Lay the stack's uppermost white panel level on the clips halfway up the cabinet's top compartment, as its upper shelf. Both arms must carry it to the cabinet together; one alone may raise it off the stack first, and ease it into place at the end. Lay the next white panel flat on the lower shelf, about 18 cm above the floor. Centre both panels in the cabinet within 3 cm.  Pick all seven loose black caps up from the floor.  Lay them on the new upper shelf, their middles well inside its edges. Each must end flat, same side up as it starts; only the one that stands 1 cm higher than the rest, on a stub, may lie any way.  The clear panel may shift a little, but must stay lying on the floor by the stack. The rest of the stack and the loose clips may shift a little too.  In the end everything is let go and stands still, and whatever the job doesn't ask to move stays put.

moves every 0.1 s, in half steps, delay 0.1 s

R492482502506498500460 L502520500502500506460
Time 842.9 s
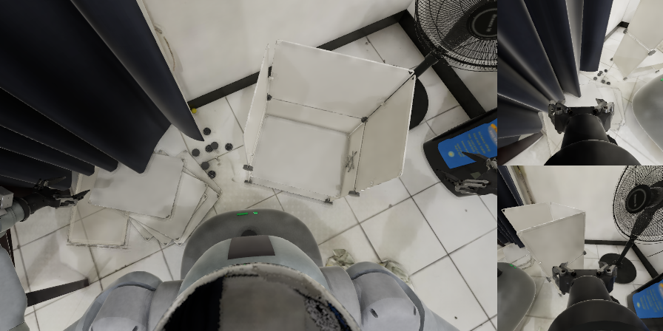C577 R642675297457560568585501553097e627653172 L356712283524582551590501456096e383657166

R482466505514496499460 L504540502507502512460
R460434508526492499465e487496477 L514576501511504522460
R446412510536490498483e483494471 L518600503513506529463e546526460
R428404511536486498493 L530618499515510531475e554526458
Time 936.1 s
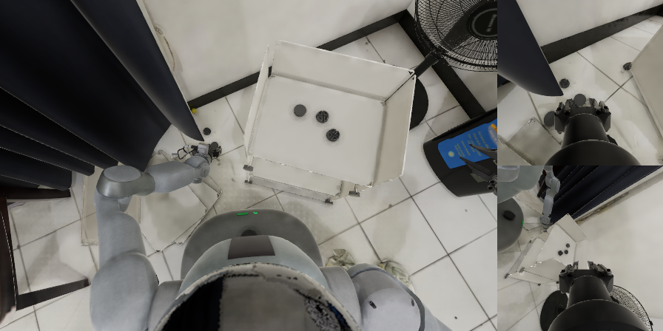C577 R606618285446545571506418557030e626643166 L457806350510581558598500482049e409672270

L496500500500500500483
L498500500500500500490
L498500500500500500490
L498500500500500500490
L498480498
L498460494
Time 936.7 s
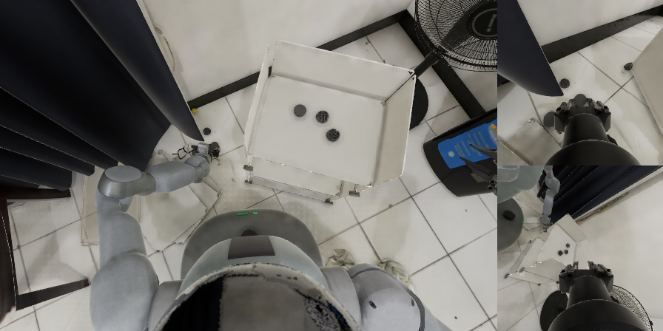C577 R606618285446545571506418557030e626643166 L456806350510581558599500483039e408671270

L497432472
L498416446498504500490
L516404421494512500490
L538394412492518500490e422444457
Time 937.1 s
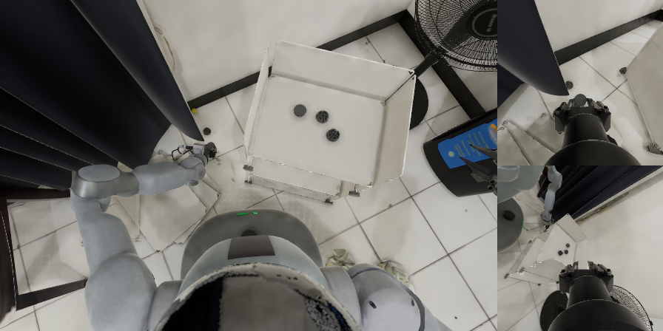C577 R606618285446545571506418557030e626643166 L454792343509581558598501482039e397662268

L554388413492522498490e430452453
L557386421492522498490
L559382427492524500490
L557382427492524500490
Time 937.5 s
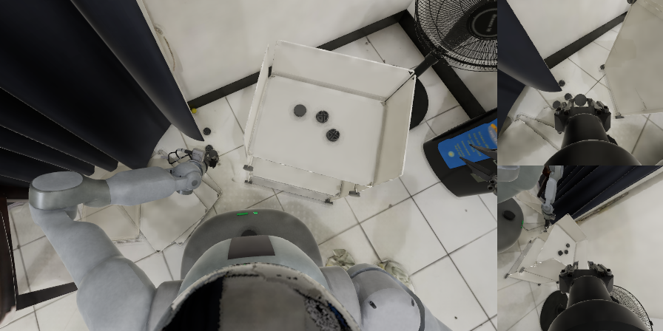C577 R606618285446545571506418557030e626643166 L462770327516585551595502468039e384650260

L553386424490524500490e462464464
L553386426492526502490e468470463
L557382431494524500490
L559382431494524502490
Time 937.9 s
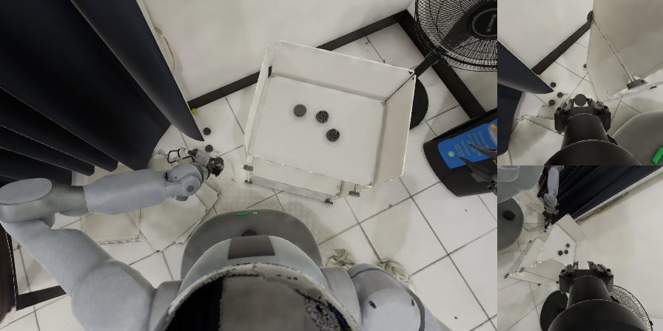C577 R606618285446545571506418557030e626643166 L471747311521589541588501452039e377641255

L557382435494524502490
L559382437494524502490
L559384441496522504490
L568384443498522504490
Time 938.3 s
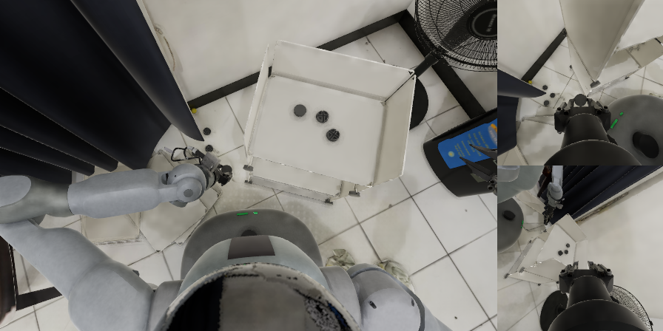C577 R606618285446545571506418557030e626643166 L482724298524592532579500439039e377632258

L576386453500520502490e547428570
L580388464502518500490e562412577
L583392476504514500490
L587394486508510498490
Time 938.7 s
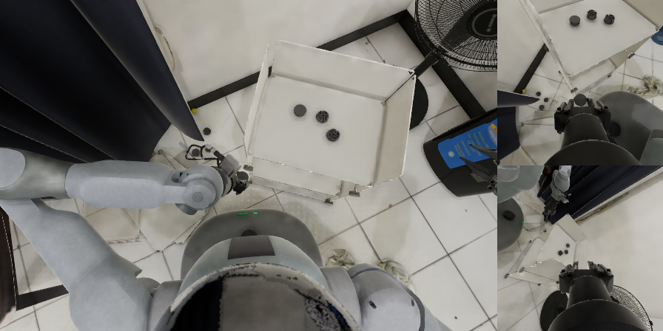C577 R606618285446545571506418557030e626643166 L498701287527593526571499430039e388619272

L597402510512506491490
L601410529514502489490
L599436562512500489490e576450539
L600456588512500489490e570470533
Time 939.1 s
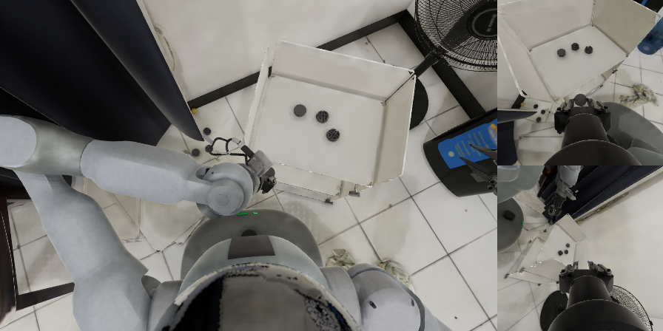C577 R606618285446545571506418557030e626643166 L518682289533589531568500427039e404607284

L589476608510498492490
L587486610508498492490
L579498607508496492490
L575506599508498492490
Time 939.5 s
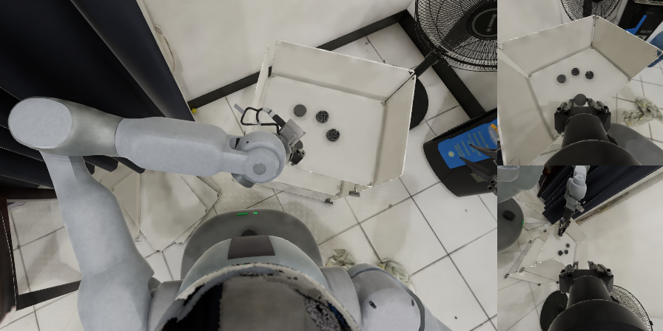C577 R606618285446545571506418557030e626643166 L538677310539584537568501427039e418605290

L556524578504498494490e545502516
L537538560502498496490e537496510
L516538539
L505536518
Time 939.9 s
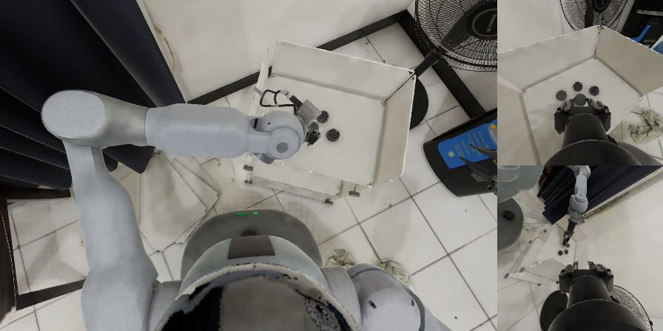C577 R606618285446545571506418557030e626643166 L549681324543581540568500427039e426608294

L500522506500500502515
L498510502500500502515e506488500
L498502502502500500512e502486498
hold
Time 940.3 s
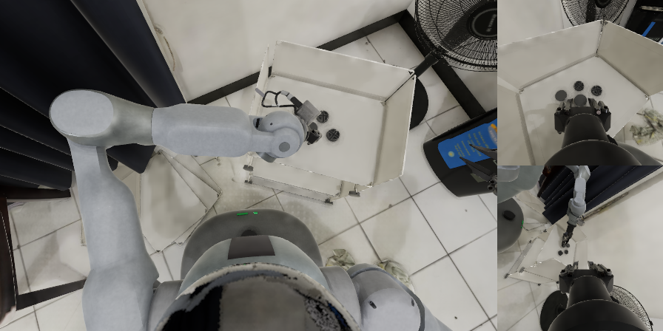C577 R606618285446545571506418557030e626643166 L550685325543581540568500427050e428608294

hold
hold
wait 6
L496482494
L491464488498500502500
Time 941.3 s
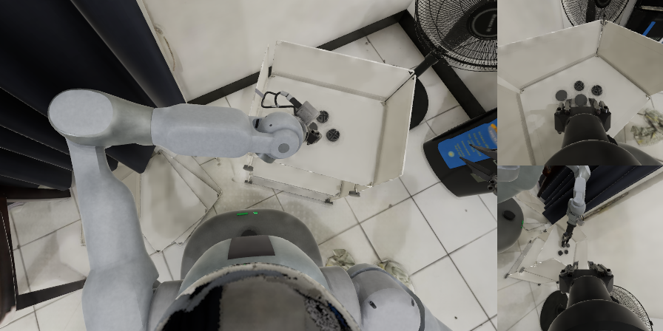C577 R606618285446545571506418557030e626643166 L549685325543581540568500427053e427607294

L468456459496500504500
L447458434496500504500e461444474
L432476407494500506500e451448468
L419494396492500510500
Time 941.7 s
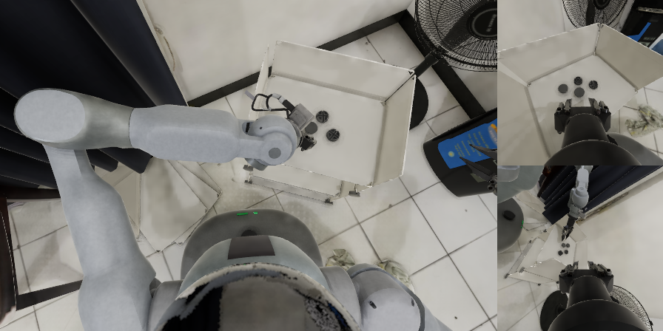C577 R606618285446545571506418557030e626643166 L541677315540583538569500428053e421599290

L413512390490502510500
L413516396492502508500
L406536406490502510500
L398554420491500512500
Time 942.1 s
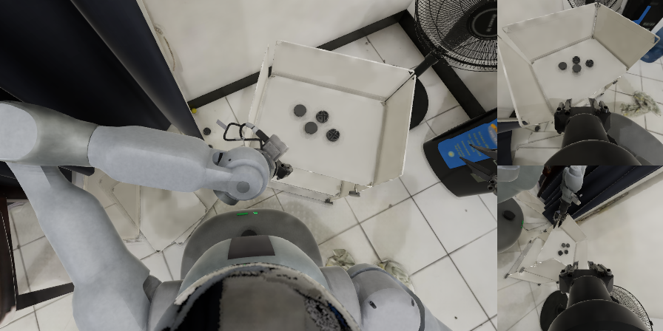C577 R606618285446545571506418557030e626643166 L523680295534588533570500428053e409596283

L400578454490498510500
L405594480490498508500
L408606498490496506500
L414608510494494504500
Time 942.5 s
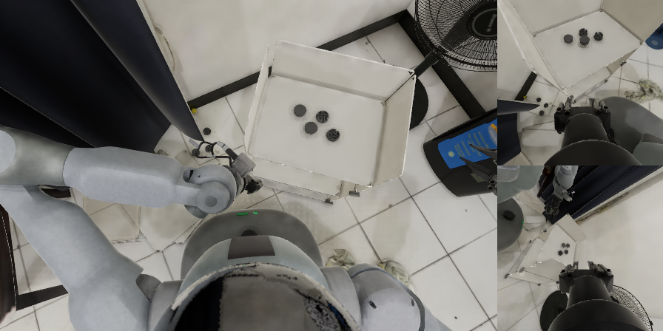C577 R606618285446545571506418557030e626643166 L502696289528592529571501429053e394604275

L419610522496490502500
L423610533498488500500
L426612543498488498500
L428612549500488498500
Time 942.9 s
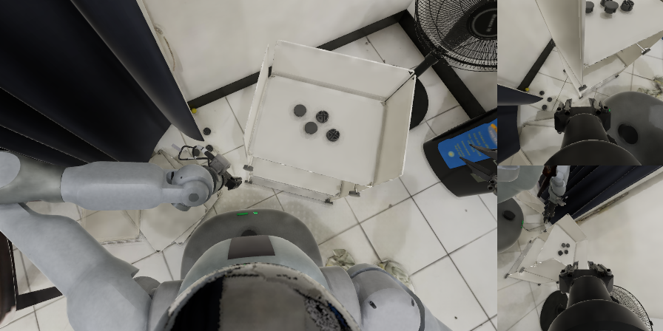C577 R606618285446545571506418557030e626643166 L487717295526592530574501433053e382618266

L428612557502486500500e485534481
L430612557502486498500e494532490
L431612561502486498500
L427614561502486500500
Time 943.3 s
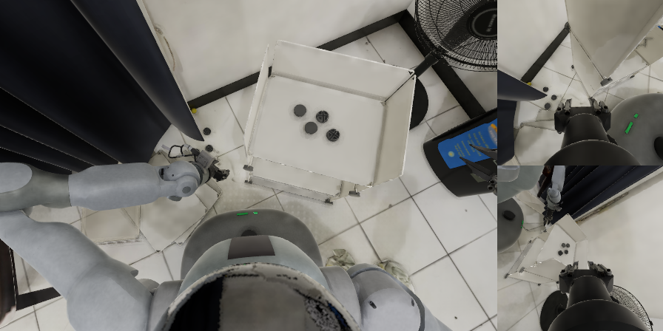C577 R606618285446545571506418557030e626643166 L474739307527590535580500439053e378626261

L431612565504486500500
L433612563504486500500e508562500
L433612565504488500500e512568497
L435610569506486500500
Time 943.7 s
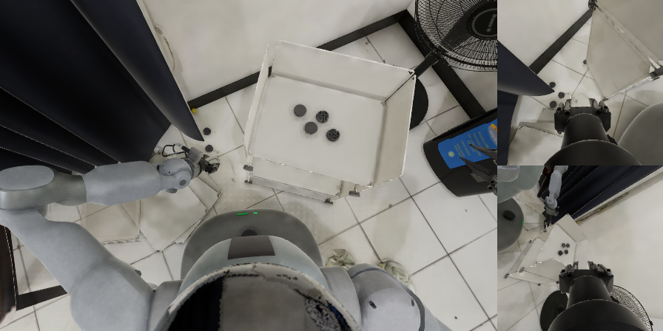C577 R606618285446545571506418557030e626643166 L462762319525589539584499446053e380636261

L439610573506486500500
L443614569504488500500
L447608566504490500500e538578506
L453602562504490502500e542582500
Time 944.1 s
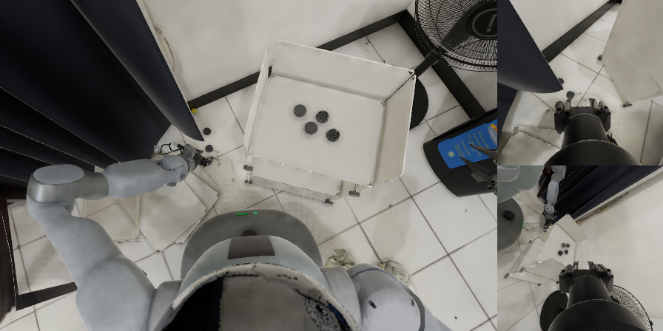C577 R606618285446545571506418557030e626643166 L452785332524587544588499453053e387649265

L464586552504492502500
L480570545504494500500
L485548533
L491536522
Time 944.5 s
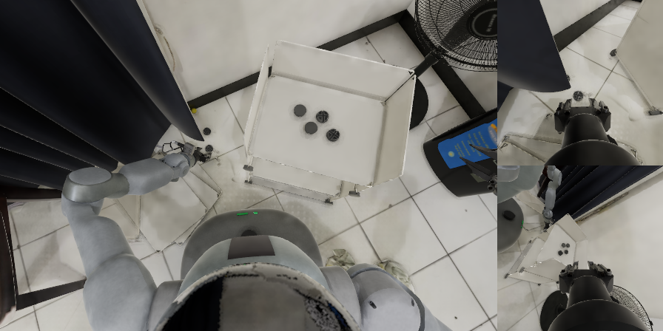C577 R606618285446545571506418557030e626643166 L447801341523586547590500456053e395662266

L497518514
L498504506
hold
hold
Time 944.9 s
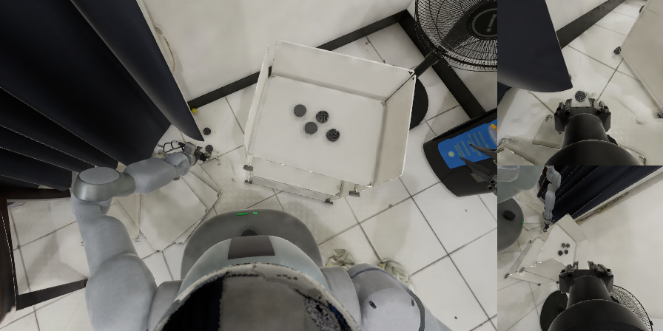C577 R606618285446545571506418557030e626643166 L447805342522586547590501457053e399665267

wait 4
L504512510
L509524520
L509526522
L503522520
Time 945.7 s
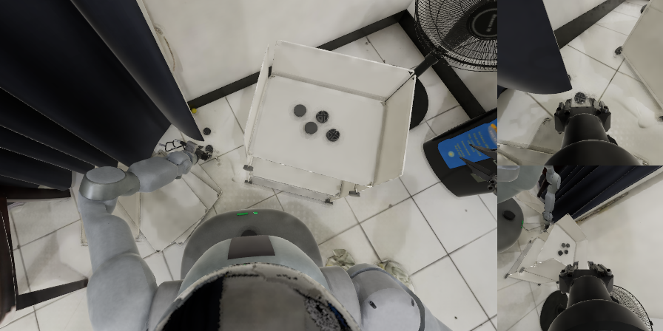C577 R606618285446545571506418557030e626643166 L448807345522585547590500457053e401668268

L497512512500500502475
L498504504500500502475
L498504496498500502483
L500504498498500500493
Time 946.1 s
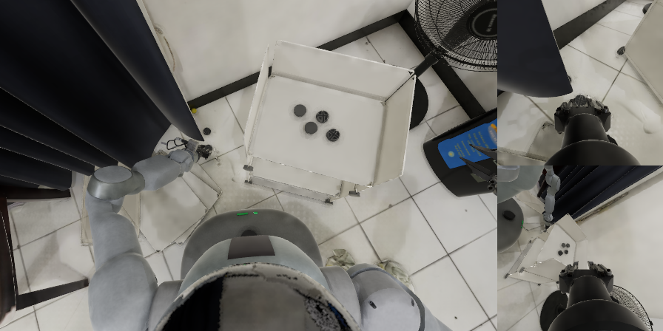C577 R606618285446545571506418557030e626643166 L449809347522585547590500457036e404670269

L500504498500500500493
L500504496500500500493
L500504496
L500504496
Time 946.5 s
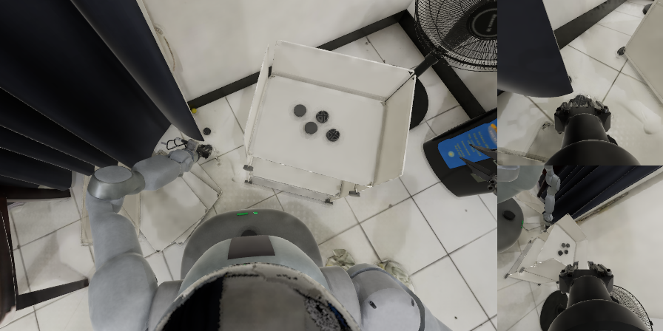C577 R606618285446545571506418557030e626643166 L449809348522585547591500458035e404669268

L500504496
L500504496
L500504496
L500504496
L500502496
L500502496
L500502496
L498484494
L498464492
L491432476
L486410459
L511400433498506500490
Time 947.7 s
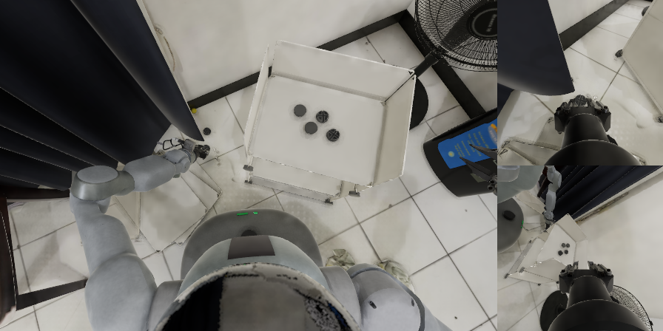C577 R606618285446545571506418557030e626643166 L445800344521586547591501458035e396663266

L543392424496510500490e426444449
L569384425496514498504e438454447
L569382433496512496500
L575380441498514498490
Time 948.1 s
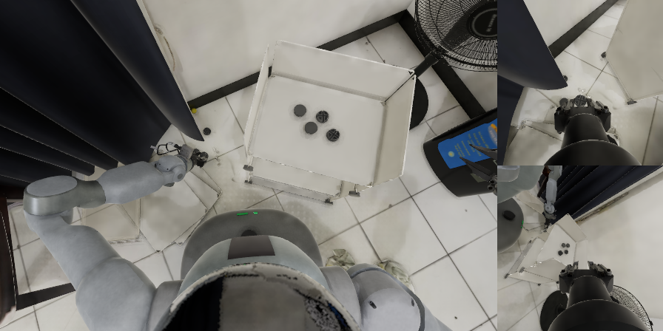C577 R606618285446545571506418557030e626643166 L450780328521588542588502453035e381651257

L573382441498512498490
L575384439496512498504e475472473
L571384441496514500500e481476479
L574382445498512500490
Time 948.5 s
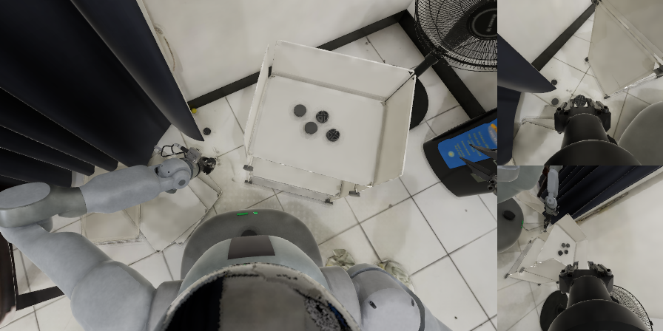C577 R606618285446545571506418557030e626643166 L462757315523590537584501445035e376643252

L572384443498512500490
L574384443498514500504
L570384445498514500500
L574382447500514500490
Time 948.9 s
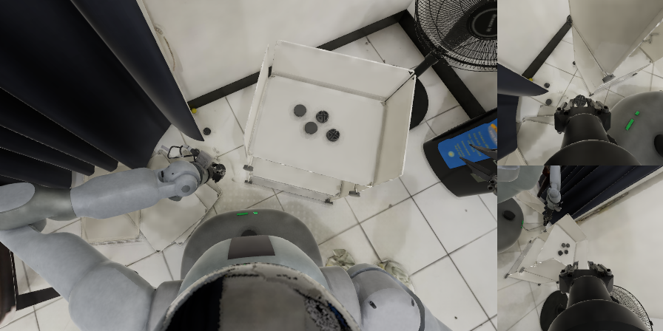C577 R606618285446545571506418557030e626643166 L475735302524592531579500439035e375637254

L574384449500512500490e529448557
L576384453500514500504e541434572
L572388459502514502500
L581388470504510500490
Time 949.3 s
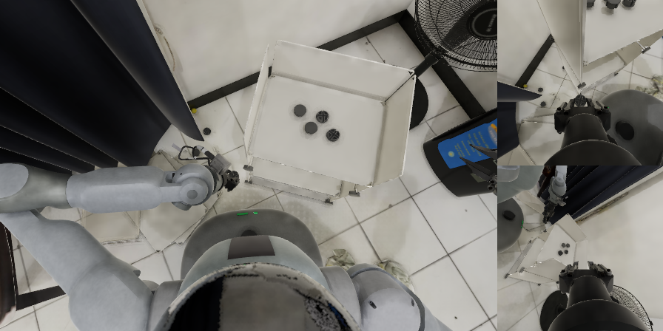C577 R606618285446545571506418557030e626643166 L490712291525593526574499433035e382627265

L587388480506508498490
L590392496510508494504e579406565
L592394506512506491500e578402549
L588414548512500491490
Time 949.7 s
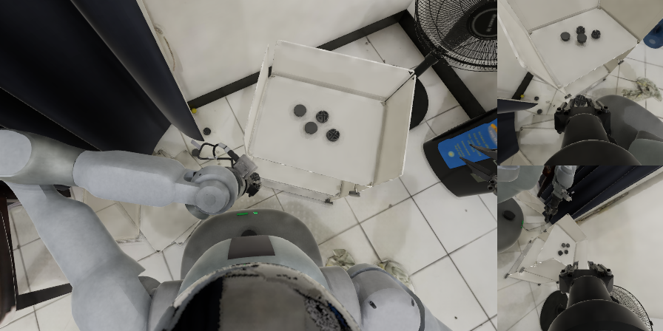C577 R606618285446545571506418557030e626643166 L508691286529592527570499428035e396613279

L586432584512496491490
L571460613508492492504
L562476627508494492500
L546498626506492494490e535500518
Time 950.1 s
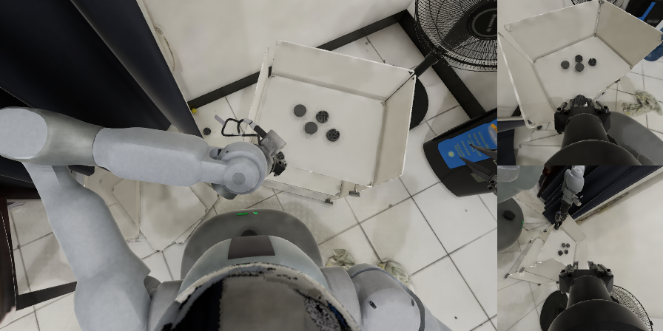C577 R606618285446545571506418557030e626643166 L524679303533588534570501429035e409606286

L539510614504492496490e537496518
L526528591504492498504
L519538569502494498500
L510540536500498500490e518496507
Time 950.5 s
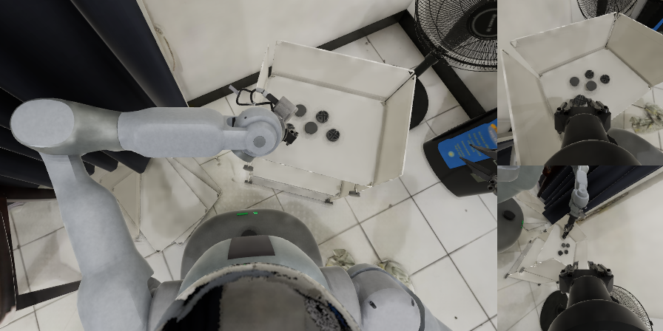C577 R606618285446545571506418557030e626643166 L532683323535586538573500432035e415607290

L503532518e512480501
L498514510502498500519
L498504506502498500519
L498500504502498500513
